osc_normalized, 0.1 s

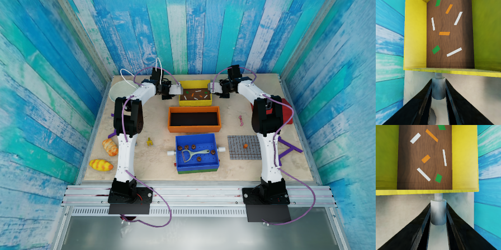R 580 -119 49, 43 48 -76, 87 1 50, 22. L 575 124 48, 44 -49 -75, -87 -2 -50, 22. Camera -108 22 852, 49 3 -87, 1 -100 -2

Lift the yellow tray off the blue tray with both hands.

[0.001, 0.000, 0.003, 0.000, 0.000, 0.000, 1.00, 0.000, 0.000, 0.000, 0.000, 0.000, 0.000, 1.00]
